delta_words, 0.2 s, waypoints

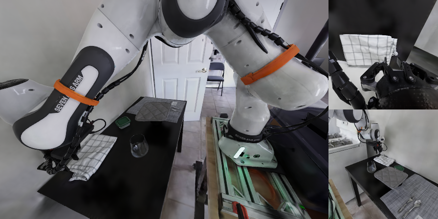R -407 404 242, -12 99 1, -11 0 -99, 39. Camera 481, -2 54 84, 100 4 0

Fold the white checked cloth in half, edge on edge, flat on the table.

R left 10 down 1 away 1 tipaway 1 cw 1 tipleft 1 close 1
